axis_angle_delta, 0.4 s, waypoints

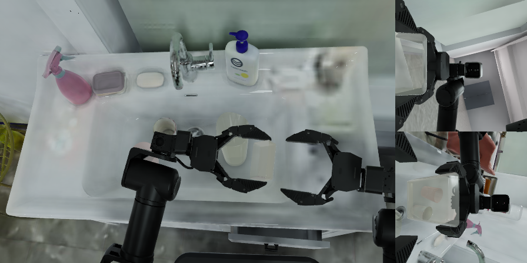R 352 -68 119, 18 95 -24, 96 -12 24, 108. L 346 -52 159, -11 -99 -2, -96 11 -24, 90. Camera 153 5 866, 35 14 -93, 5 -99 -14

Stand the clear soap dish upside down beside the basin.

right position: 1.0 5.3 -1.0; rotation: 0.04 0.99 -0.14 0.1
left position: 0.0 0.0 0.0; gripper: 7.7
